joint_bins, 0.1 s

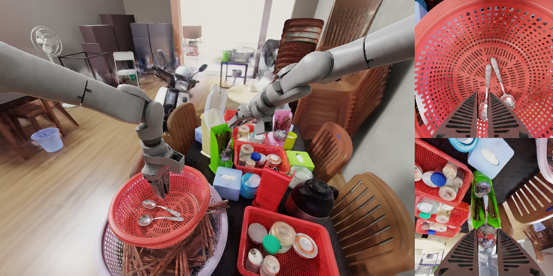R joints 77 -35 -145 -97 -44 14 11, 704 -92 355, 59 33 -74, -39 91 10, 41. L joints -65 44 136 -114 -34 34 -52, 444 191 198, -6 -1 -100, -95 30 5, 20. Base. Camera 53 25 746, 81 1 -58, 1 -100 1

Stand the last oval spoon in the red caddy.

127 128 127 128 124 126 126 0 129 127 128 128 129 128 128 42 128 128 128
